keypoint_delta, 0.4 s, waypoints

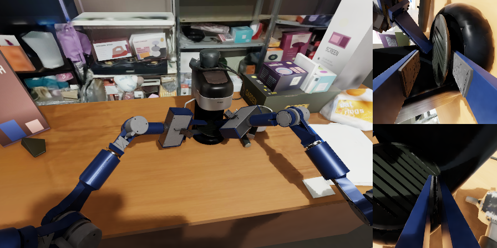R 144 516 597, -49 61 62, 69 -17 70, 2. L 64 503 556, 80 38 45, -33 92 -19, 41. Base. Head -2 42. Camera 557, 0 66 75, 100 0 0

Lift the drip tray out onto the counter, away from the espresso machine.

R500500500498503495504502501 L500499500514464507487537492 B500500500
